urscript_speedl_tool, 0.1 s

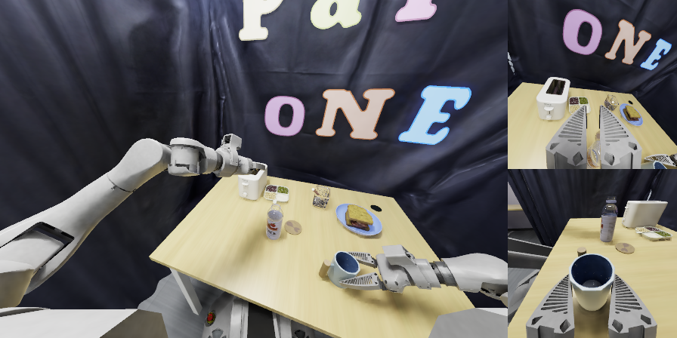R 335 600 292, -75 57 32, 39 0 92, 96. L 24 310 546, 56 48 67, 83 -31 -47, 30. Base. Camera 660, 0 50 87, 100 0 0

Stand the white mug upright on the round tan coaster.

speedl(in_tool([0.024, 0.020, -0.030, -0.04, -0.03, -0.02]), a=5) # right
rq_move(63) # right
speedl(in_tool([0.000, 0.000, 0.000, 0.00, 0.00, 0.00]), a=5) # left
rq_move(189) # left
set_base([0.000, 0.000, 0.00])
